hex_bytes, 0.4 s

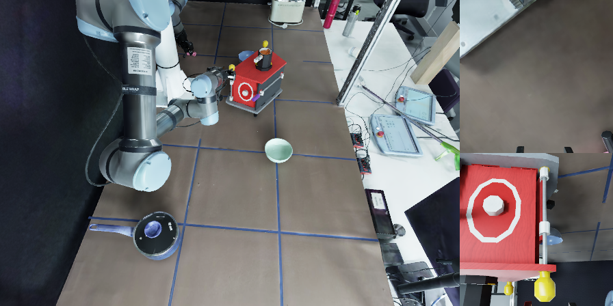R -5 730 982, 32 39 86, -94 0 35, 39. L -253 920 1414, 23 96 17, -77 7 63, 41. Camera 1024, 1 82 57, 100 -1 0

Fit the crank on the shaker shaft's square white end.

8008008008008008008DD7F393182273874A6CE880
